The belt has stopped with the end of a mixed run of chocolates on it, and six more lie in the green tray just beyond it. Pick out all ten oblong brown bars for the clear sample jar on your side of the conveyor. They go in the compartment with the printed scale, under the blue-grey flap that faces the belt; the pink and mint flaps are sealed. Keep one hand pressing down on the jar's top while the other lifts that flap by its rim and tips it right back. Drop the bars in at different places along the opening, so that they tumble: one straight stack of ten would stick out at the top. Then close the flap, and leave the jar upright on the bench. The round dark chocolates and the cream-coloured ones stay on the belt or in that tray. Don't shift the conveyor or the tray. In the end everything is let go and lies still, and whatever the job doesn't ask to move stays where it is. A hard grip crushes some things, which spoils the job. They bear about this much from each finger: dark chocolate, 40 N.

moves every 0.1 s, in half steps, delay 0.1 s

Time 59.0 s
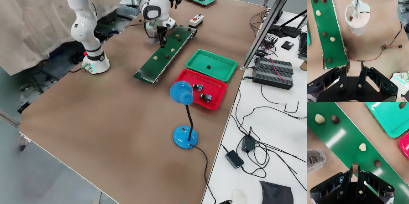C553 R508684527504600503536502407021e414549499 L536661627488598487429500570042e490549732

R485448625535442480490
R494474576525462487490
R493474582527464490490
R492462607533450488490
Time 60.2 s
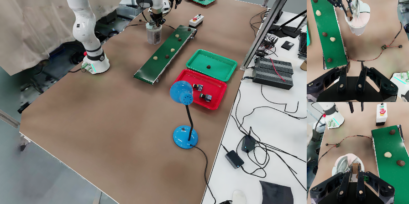C553 R502672579505589546584521450021e411549505 L536661627488598487429500570042e490549732

hold
hold
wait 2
R500500500500500500522
R500500500500500500522
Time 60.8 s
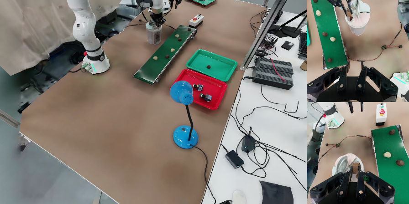C553 R502672579505589546584521450021e411549505 L536661627488598487429500570042e490549732

R502482499500500500522
R503464498500500500514
R500434497486510495500
R496420498473520493500
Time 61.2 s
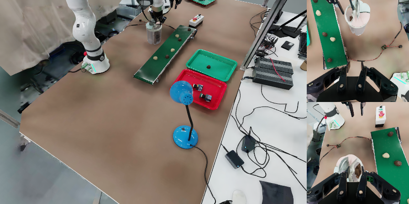C553 R502669579505589546584521450043e409548505 L536661627488598487429500570042e490549732

R461446521464526491500
R435482537465526493500
R457508526478516496500
R479504518490508497500
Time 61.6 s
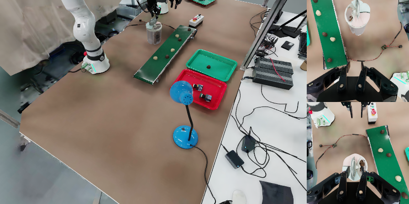C553 R494658583516596522575503434043e395546506 L536661627488598487429500570042e490549732

R482502513
R479504518
R488500511
R505498496
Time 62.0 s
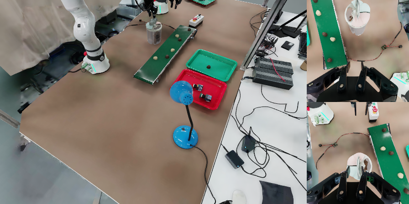C553 R490658586517597520573501432043e394546507 L536661627488598487429500570042e490549732

hold
R501502504
hold
hold
hold
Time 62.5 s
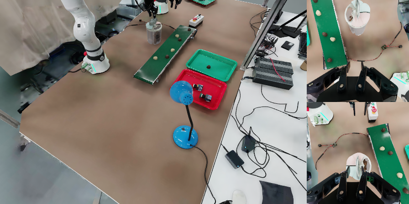C553 R490658585517597520573501432043e394546507 L536661627488598487429500570042e490549732

hold
hold
R500514500
R499528498499502498500
R506536491
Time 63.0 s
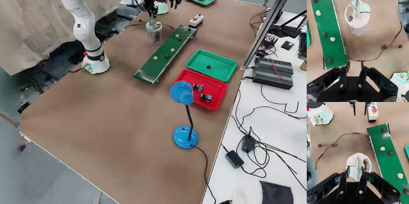C553 R490660585517597520573501432043e395546507 L536661627488598487429500570042e490549732

R514532485
R525516477
R530508473
R530504473
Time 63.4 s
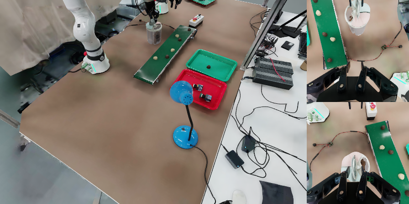C553 R494665582518596519573500431043e399546507 L536661627488598487429500570042e490549732

R527508473
R526514474
R525514477
R516494478
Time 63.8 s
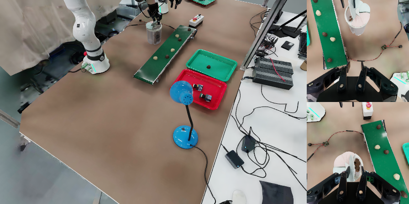C553 R499667577518597519573500431043e402547506 L536661627488598487429500570042e490549732

R510472476
R487450458
R465442441
R445446431
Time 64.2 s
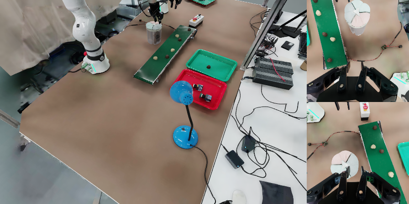C553 R501663572518596519573500431043e399546505 L536661627488598487429500570042e490549732

R436454435
R446470453
R463478465
R484492485
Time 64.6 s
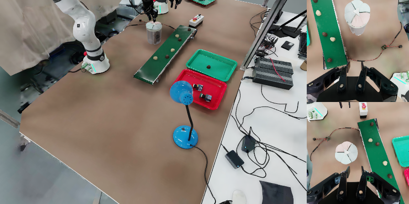C553 R490653558518596519573500431043e376545502 L536661627488598487429500570042e490549732

R494498495
hold
hold
hold
hold
